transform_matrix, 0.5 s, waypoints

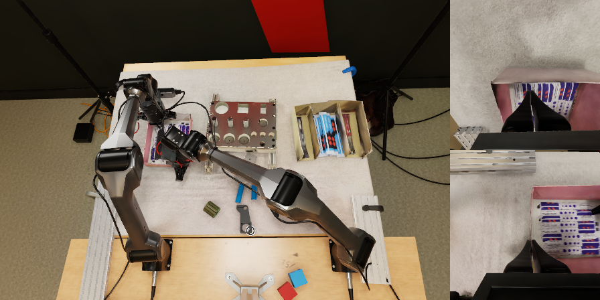R 283 246 56, 5 47 -88, 100 -3 5, 2. L 444 315 38, -4 -1 -100, 0 -100 1, 0. Camera -38 -1 955, 38 8 -92, 0 -100 -8
right matrix: 0.004 0.999 0.054 0.283 0.883 -0.029 0.469 0.246 0.469 0.046 -0.882 0.056; gripper: 0.002
left matrix: 0.999 -0.003 -0.041 0.444 -0.003 -1.000 -0.005 0.315 -0.041 0.006 -0.999 0.038; gripper: 0.000

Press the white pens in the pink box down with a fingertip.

right matrix: 0.009 0.999 0.042 0.283 0.883 -0.028 0.469 0.247 0.470 0.033 -0.882 0.051; gripper: 0.000
left matrix: 0.999 0.002 -0.039 0.444 0.002 -1.000 0.001 0.315 -0.039 -0.002 -0.999 0.034
